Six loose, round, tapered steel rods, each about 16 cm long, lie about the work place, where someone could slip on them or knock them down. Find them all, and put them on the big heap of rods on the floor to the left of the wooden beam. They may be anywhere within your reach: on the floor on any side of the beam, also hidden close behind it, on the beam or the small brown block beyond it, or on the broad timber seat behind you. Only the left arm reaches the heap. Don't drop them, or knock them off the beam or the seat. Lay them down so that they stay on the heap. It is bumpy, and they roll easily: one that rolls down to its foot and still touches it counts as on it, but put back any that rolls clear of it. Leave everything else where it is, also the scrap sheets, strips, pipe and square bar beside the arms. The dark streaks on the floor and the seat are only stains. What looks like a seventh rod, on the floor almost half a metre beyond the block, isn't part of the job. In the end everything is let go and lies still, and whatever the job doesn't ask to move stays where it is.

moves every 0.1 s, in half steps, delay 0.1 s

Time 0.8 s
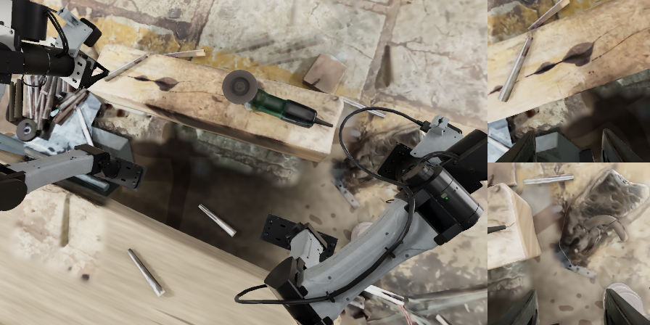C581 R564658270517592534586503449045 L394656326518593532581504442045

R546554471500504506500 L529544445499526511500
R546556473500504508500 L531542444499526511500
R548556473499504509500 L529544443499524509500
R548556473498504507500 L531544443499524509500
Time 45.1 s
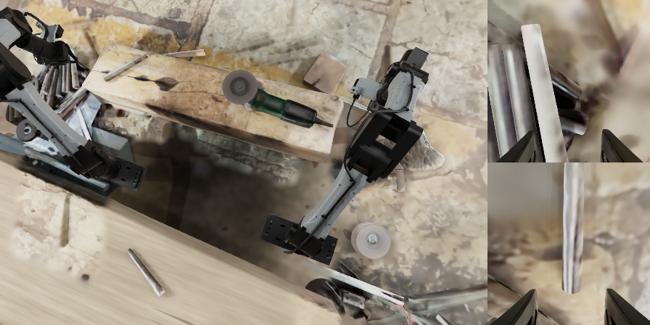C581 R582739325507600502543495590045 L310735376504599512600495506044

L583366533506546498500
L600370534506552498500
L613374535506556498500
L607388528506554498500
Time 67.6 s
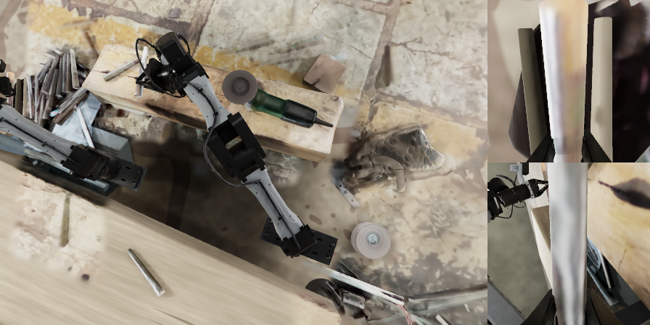C581 R396700337407537499537592487021 L250738347477596513597521512019

R463378488523492528490 L499484502
R465382490525492526490 L499486502
R473384494527492525490 L499488502
R478386496527492525490 L501494502
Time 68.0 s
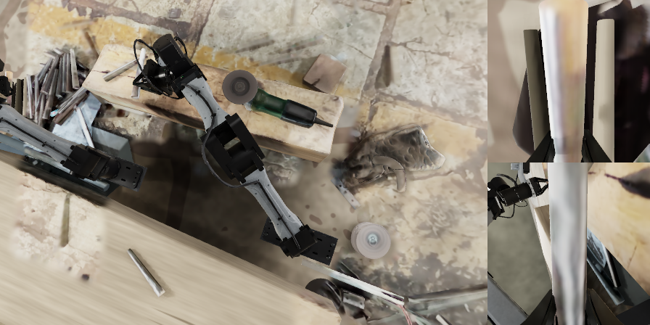C581 R394699336407536498536592485021 L249736347476596513597522512019

R481386500528494525490
R481388500528494525490 L504504501
R481388500528494523490 L504504499
R481388500528494523490 L504506499
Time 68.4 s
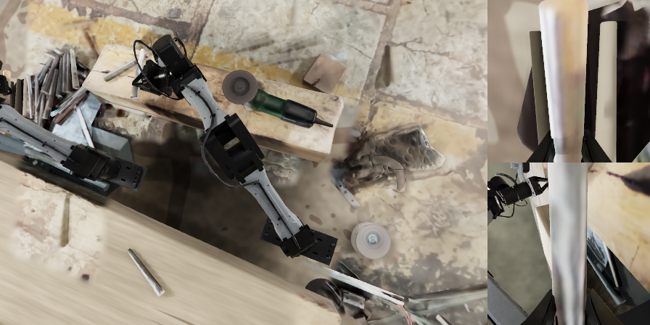C581 R394699335406535498535593485021 L249735348476596513597523512019

R484394501525494520490 L502504499
R488408502522496518490 L502504499
R493436504516498512490 L502504499
R496470507511500507490 L502504499
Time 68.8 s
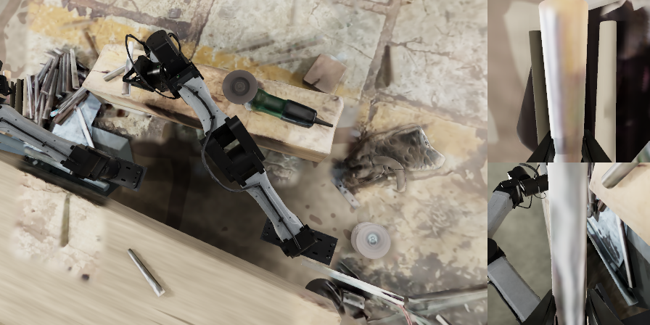C581 R391687335404528498528596494021 L249735348476596513597523512019

R499502509 L502504499
R500518508 L502504499
R502520506 L502504499
R502520506 L502504499
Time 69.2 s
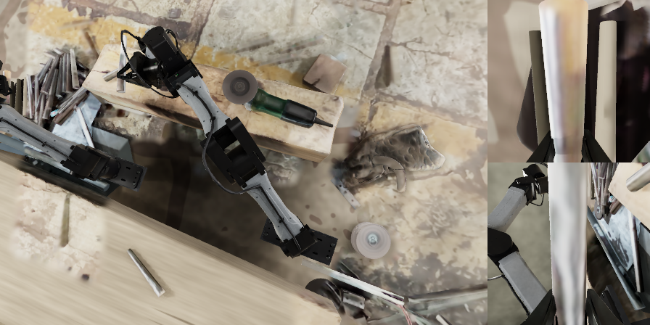C581 R391683335403524498524597498021 L249735348476596513597523512019

R502522506
R502520506
R502520506 L502504499
R501522504
R501522504
R501522504
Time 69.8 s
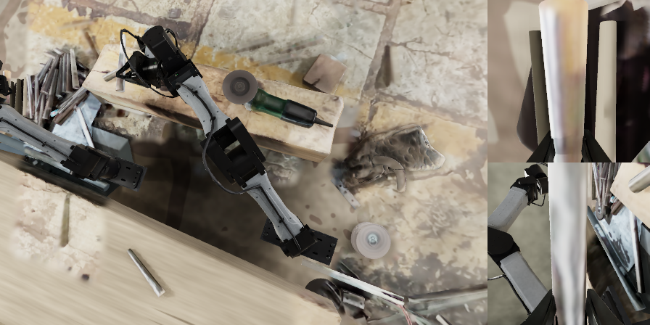C581 R391682335403524498524597499021 L249735348476596513597523512019

R501520504
R501514502 L501504498
R502506499
hold
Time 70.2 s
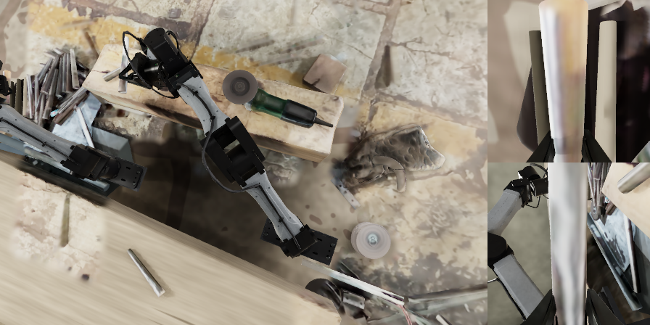C581 R391685335403526499526597497021 L249735348476596513597523512019

R500494500
R500494500
R499494498 L500516500
R500494500 L498528501
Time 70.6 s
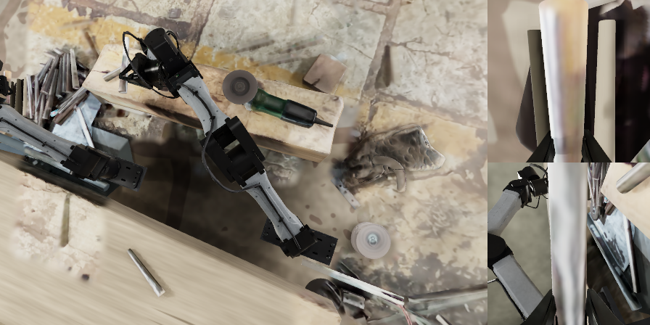C581 R391686335403526499526597497021 L249735347476596513597522512019

R500496500 L498542501
R500494500 L498554501
R499494498 L500562500
R500494500 L502570499499502498490
